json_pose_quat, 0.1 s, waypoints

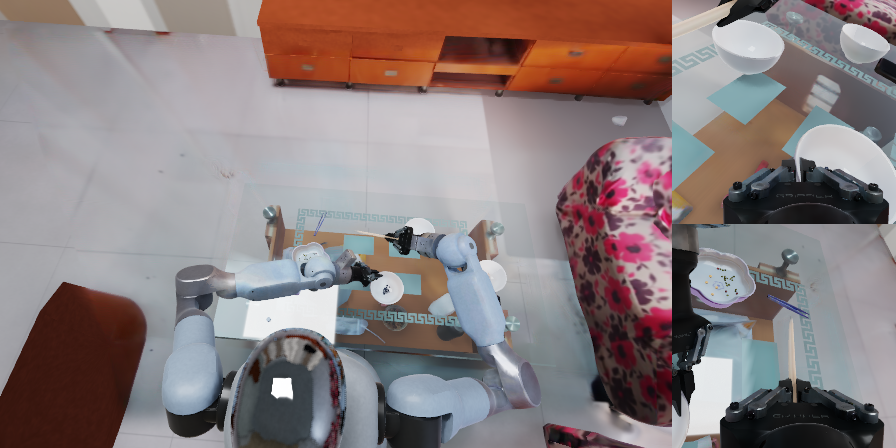R 516 -200 161, 41 55 -73, 90 -10 43, 5. L 414 -204 45, 23 -73 -65, -83 -49 26, 7. Camera 46 -43 1226, 43 1 -90, 8 -100 2
{"right": {"position": [0.516, -0.200, 0.161], "rotation": [0.049, -0.644, -0.670, -0.366], "gripper": 0.005}, "left": {"position": [0.414, -0.204, 0.045], "rotation": [0.302, 0.813, -0.404, 0.290], "gripper": 0.007}}

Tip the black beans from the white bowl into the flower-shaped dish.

{"right": {"rotation": [0.050, -0.644, -0.669, -0.367], "gripper": 0.000}, "left": {"position": [0.412, -0.204, 0.044], "rotation": [0.301, 0.814, -0.403, 0.290], "gripper": 0.000}}
